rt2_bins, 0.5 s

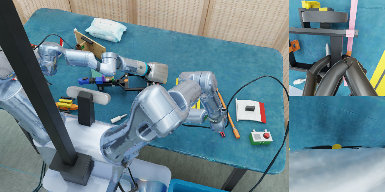R 271 -138 37, 26 12 -96, -30 95 4, 15, tips -5 100 108, -24 112 138, -25 80 84, -39 82 69, -57 80 62. L 451 -104 57, -5 19 -98, 31 -93 -20, 20, tips 25 94 111, 55 112 138, 46 80 85, 53 84 62, 67 80 48. Camera -353 -277 1058, 57 15 -80, 27 -96 1

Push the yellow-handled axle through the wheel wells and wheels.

0 139 132 128 128 128 128 255 128 128 128 128 128 128 128 128 128 128 128 128 128 128 128 128 128 128 128 128 128 255 128 128 128 128 128 128 128 128 128 128 128 128 128 128 128
